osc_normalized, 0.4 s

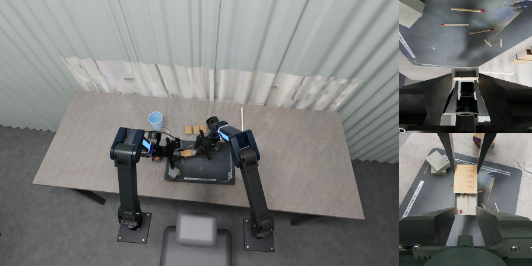R 377 32 80, -21 61 -76, 95 31 -1, 31. L 354 104 84, 21 -75 -62, 96 28 -1, 36. Camera -100 -21 1161, 48 3 -88, 6 -100 0

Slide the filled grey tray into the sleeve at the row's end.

[-0.027, 0.059, 0.015, -0.028, -0.018, -0.014, 0.50, 0.000, 0.000, 0.000, 0.000, 0.000, 0.000, 0.38]
